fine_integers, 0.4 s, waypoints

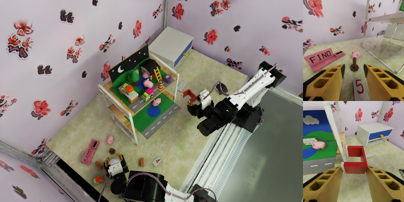R 247 -75 198, 88 -30 -37, -32 -95 1, 48. L 427 350 58, 85 -51 -9, -51 -86 1, 44. Camera 119 448 1024, 31 -42 -86, -81 -59 0
24709,-7494,19755,24214,-3835,16443,4755,42728,35032,5755,20101,-5464,18333,4384

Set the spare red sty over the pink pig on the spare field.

27344,850,27243,25496,-2973,17729,3754,42722,35055,5756,20102,-5457,18337,4272
